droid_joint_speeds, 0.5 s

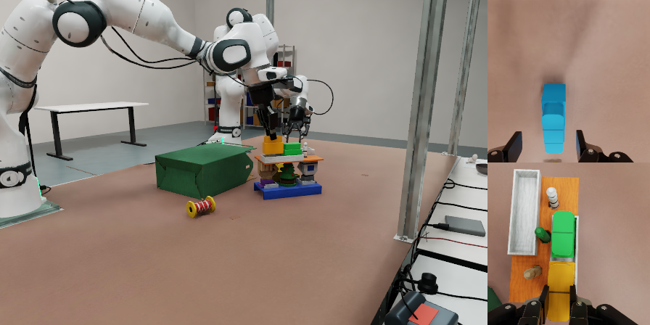R joints 26 40 27 -78 -20 128 3, 543 53 213, 15 21 -97, 80 -60 0, 24. L joints 54 -5 -25 -158 -48 135 -38, 337 611 88, 15 -48 -87, 95 30 0, 60. Camera 1120 -907 397, -57 79 -24, 81 58 0

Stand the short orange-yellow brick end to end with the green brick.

[0.01, 0.05, -0.01, 0.03, -0.01, 0.02, -0.01, 1.00, 0.00, 0.00, 0.00, 0.00, 0.00, 0.00, 0.00, 0.33]
